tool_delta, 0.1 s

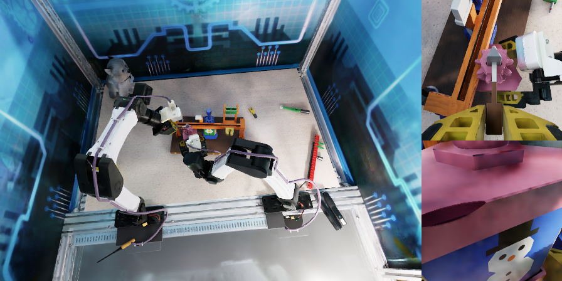R -108 921 486, -28 23 93, 96 -1 29, 64. L -165 786 475, 59 79 14, 22 0 -98, 11. Camera 982, -2 89 47, 100 2 0

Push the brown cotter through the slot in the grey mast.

R500500500500500500460 L502499501501501500489
